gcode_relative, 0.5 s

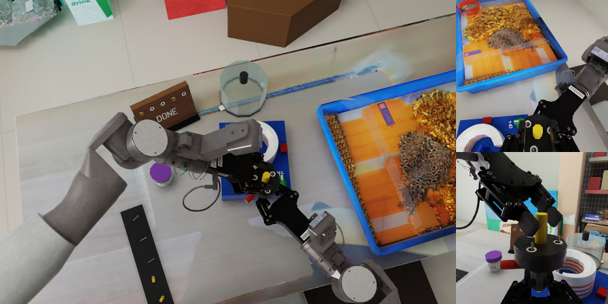R 372 -117 138, 91 41 0, 41 -91 -1, 20. L 371 -119 222, -30 -76 -58, -93 36 1, 33. Camera 160 26 985, 34 -11 -93, -31 -95 0

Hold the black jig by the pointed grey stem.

T1 G91 G1 X0.0 Y0.0 Z0.0 A0.0 B0.0 C0.0 S0.0
T2 G91 G1 X8.2 Y38.9 Z25.2 A-0.5 B-0.2 C4.6 S28.1
